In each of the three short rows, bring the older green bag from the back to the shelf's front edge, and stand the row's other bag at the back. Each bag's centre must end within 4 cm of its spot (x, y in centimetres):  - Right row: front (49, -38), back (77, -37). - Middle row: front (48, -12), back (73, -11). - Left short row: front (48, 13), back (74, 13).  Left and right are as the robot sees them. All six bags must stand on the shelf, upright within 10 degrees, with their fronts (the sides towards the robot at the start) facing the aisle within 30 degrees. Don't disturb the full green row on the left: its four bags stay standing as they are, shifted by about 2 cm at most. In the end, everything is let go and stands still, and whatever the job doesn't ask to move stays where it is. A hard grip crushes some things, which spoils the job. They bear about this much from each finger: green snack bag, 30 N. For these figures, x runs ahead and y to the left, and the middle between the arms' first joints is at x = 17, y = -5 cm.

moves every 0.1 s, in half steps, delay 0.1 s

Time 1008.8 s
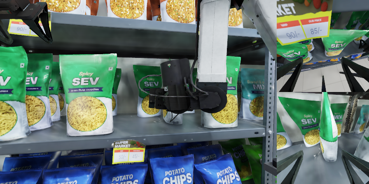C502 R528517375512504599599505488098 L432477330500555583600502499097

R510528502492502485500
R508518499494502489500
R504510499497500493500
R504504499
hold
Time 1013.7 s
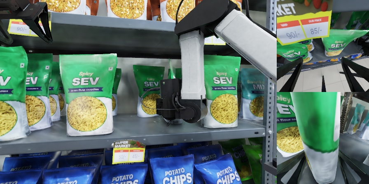C502 R538525396529503596596498471094 L432477330500555583600502499097

R502500500
R500500498
hold
R502502502
R503502507
R502502511
R504502515
R503502517
R503500517
R500500514
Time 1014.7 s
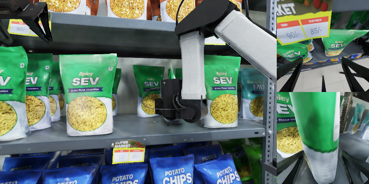C502 R538525397529503596596498471094 L432477330500555583600502499097

R498500512
R498500510
R498500510
R499500508
R499502508
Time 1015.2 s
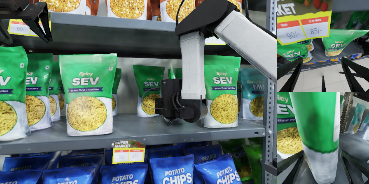C502 R538525398529503596596499471094 L432477330500555583600502499097

R499504504
R500504502
hold
hold
hold
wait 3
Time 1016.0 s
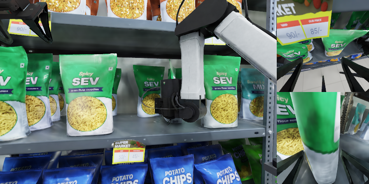C502 R538525398529503596596499471094 L432477330500555583600502499097

hold
hold
hold
hold
R500500500500500500495
R500500500500500500495
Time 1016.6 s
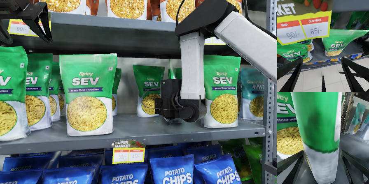C502 R538525398529503596596498471093 L432477330500555583600502499097

R500500500500500500490
R500500500500500500490
R500500500500500500490
R500500500500500500490
R500500500500500500490
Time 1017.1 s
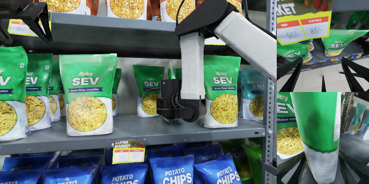C502 R538526398529503596596497471077 L432477330500555583600502499097

R498500498500500500490
R498498498500500500490
R498498498500500500490
R498498498500500500490
R498500498500500500495
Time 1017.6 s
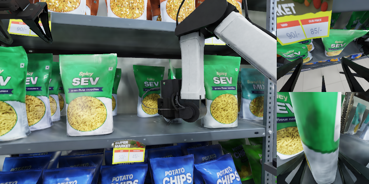C502 R538526398529503596596497471070 L432477330500555583600502499097

R500500498500500500495
R500500498500502500495
R500500500500502500505
R502498500
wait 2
R493494483498494502500
R485490467498490502500
R471484437496480501500
R457480410494470501500
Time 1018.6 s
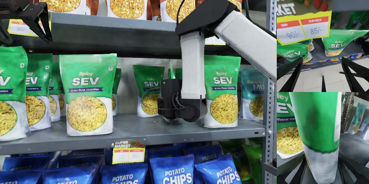C502 R538526397528504596596497472071 L432477330500555583600502499097

R447478399491460503500
R445476402493458505500
R446478419495456507500
R444478434496454510500
R458480459500466512500
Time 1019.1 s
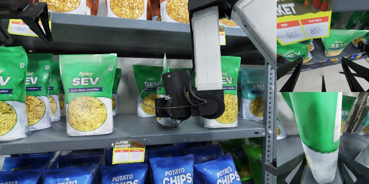C502 R528524378503510599600492498070 L432477330500555583600502499097

R471480477500478512500
R481480489502486512500
R483480489502486512500
R483480489502486512500
R483480489502486512500
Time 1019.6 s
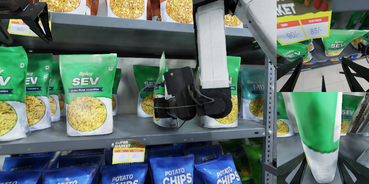C502 R526524376498511599600492503070 L432477330500555583600502499097

R485482492502490511500
R488484496502494511500
R496484499505500509500
R502486502505502507500
R506486503505504507500
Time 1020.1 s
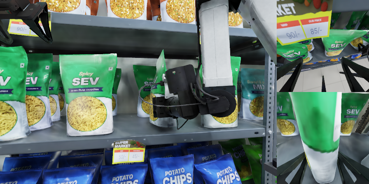C502 R524524375491512599599495510070 L432477330500555583600502499097

R506486503505504507500
R506486503503504507500
R504486503503504505500
R502488502503504505500
R504490503503504505500
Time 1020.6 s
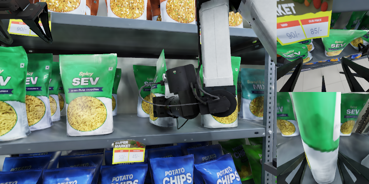C502 R524523375491512599599495510070 L432477330500555583600502499097

R504490503503504505500
R504492503
R504494503
R504496503
R504498503
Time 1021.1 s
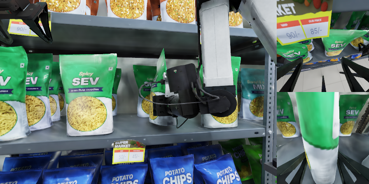C502 R524522375491511599600497510070 L432477330500555583600502499097

hold
hold
hold
hold
hold
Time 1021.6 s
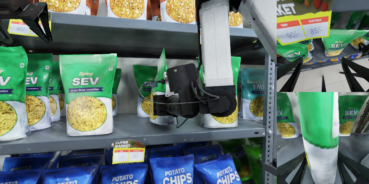C502 R524522375492510599600498508070 L432477330500555583600502499097

hold
R485500494498488498500
R472498485498476498500
R460498484498466500500
R452500480498458498500
R450502484498454498500
R449502490498452498500
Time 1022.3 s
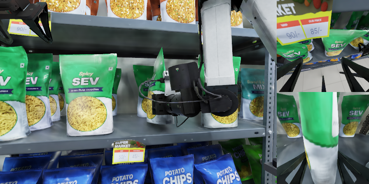C502 R520521374481510598598498519070 L432477330500555583600502499097

R446500496498448498500
R447500500498444498500
R449500500498442498500
R450498498500438498500
R452498495500438500500
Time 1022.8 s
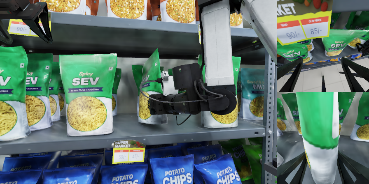C502 R515522378460513591592498540070 L432477330500555583600502499097

R455496491502436500500
R460496486502438500500
R464494482502436502500
R470494475502436502500
R474494470504436503500
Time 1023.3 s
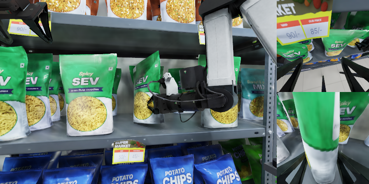C502 R514522381441514580581499559070 L432477330500555583600502499097

R480494462504436503500
R485494455504436503500
R492494448504436503500
R499496443504436503500
R508498434504438503500
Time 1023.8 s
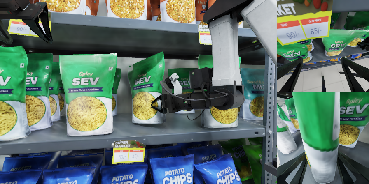C502 R516522382424514563564501577070 L432477330500555583600502499097

R515502429504438503500
R520504424504440503500
R520506422504440503500
R518510422504444503500
R518512424504448503500
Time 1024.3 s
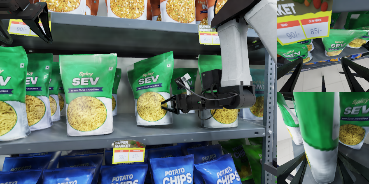C502 R523522378411512545545501589070 L432477330500555583600502499097

R513516427502454502500
R511520433498458502500
R503522440496466501500
R498522447494472501500
R495524453492476501500
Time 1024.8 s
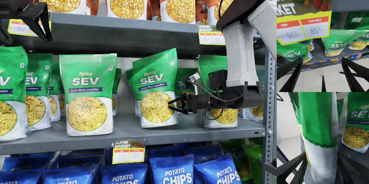C502 R527521373405509531531498595069 L432477330500555583600502499097

R497524457492480501500
R496524459492480501500
R498524461492482501500
R498522463490484500500
R497516467492486501500
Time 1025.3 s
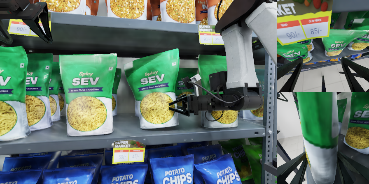C502 R526522371404509528528498596069 L432477330500555583600502499097

R496508477494490501500
R498504488498494500500
R499500496
hold
hold
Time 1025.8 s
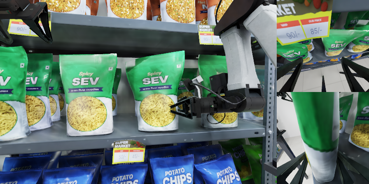C502 R526524368403509522522501597069 L432477330500555583600502499097

hold
R500500502498502500530
R500500502498502500530
R501502504498502500517
R501504504
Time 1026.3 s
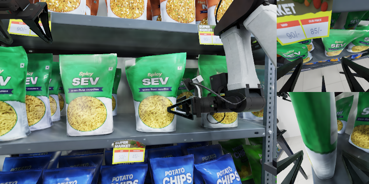C502 R526523368403509522522500598098 L432477330500555583600502499097

R501506504
R501506504
R510500502494506497500
R516494499495510495500
R523488496493516493500
R527488496493520491500
R529496496491522491500
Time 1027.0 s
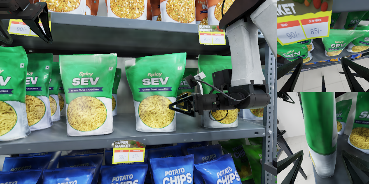C502 R528520366403509524524499597098 L432477330500555583600502499097

R529502496490524488500
R525506496488524488500
R523506496488524488500
R521510493485524490500
R520514489483524489500
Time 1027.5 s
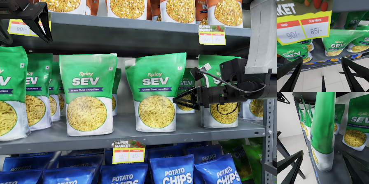C502 R532515364407512534534497594098 L432477330500555583600502499097

R518512487485524490500
R517510484485526490500
R515512480483524489500
R515514480481526489500
R521518483478528488500
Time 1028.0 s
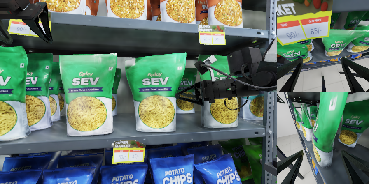C502 R534510359412514546546493589098 L432477330500555583600502499097

R523522483474528488500
R528526486470530487500
R530532487468530487500
R536530489466532485500
R540522492466534485500
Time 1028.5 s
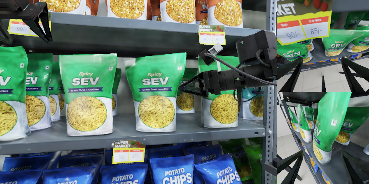C502 R537506355419517556556494582098 L432477330500555583600502499097

R551502496468540485500
R559484497470546483500
R577474500468552483500
R589470500466556483500
R603472504464558482500
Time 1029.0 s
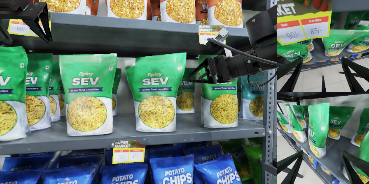C502 R546497353435527571573497568098 L432477330500555583600502499097

R609468505464560482500
R611464505466560485500
R605464502466556486500
R601470500465554488500
R598468497469550491500
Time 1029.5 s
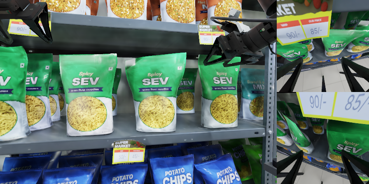C502 R565485356465542584592499539098 L432477330500555583600502499097

R582470493473544494500
R573474489477538494500
R553482488481528495500
R542488488482522497500
R528494490486514498500
